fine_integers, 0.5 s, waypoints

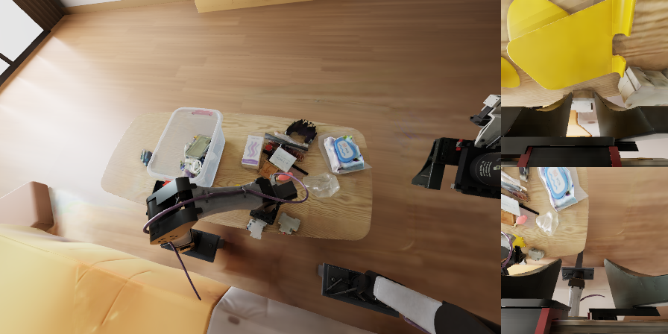R 272 -350 315, 46 1 -89, 1 -100 -1, 87. L 143 50 17, -1 2 -100, -20 -98 -1, 44. Camera 54 -2 728, 38 19 -90, 23 -97 -11
27176,-35027,31467,-30455,-179,-7350,8700,14257,5018,1666,-31096,3184,152,4367

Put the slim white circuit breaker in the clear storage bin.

27186,-35031,31483,-30453,-172,-7365,8700,15260,6707,8434,-31084,2940,-496,0
